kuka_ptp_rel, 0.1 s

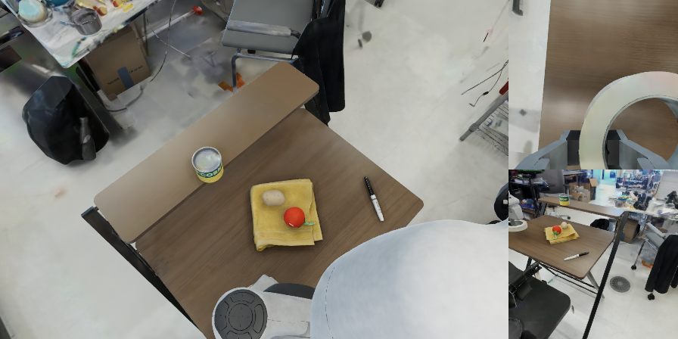R joints 36 43 4 -129 -7 170 81, 374 327 69, -3 1 -100, 17 -99 -1, 20. Camera 349 324 812, 36 -29 -89, -64 -77 -1

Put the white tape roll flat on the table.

PTP_REL {A1 0.05, A2 1.23, A3 -0.10, A4 0.77, A5 0.05, A6 0.46, A7 -0.04}
GRIP(9.1)
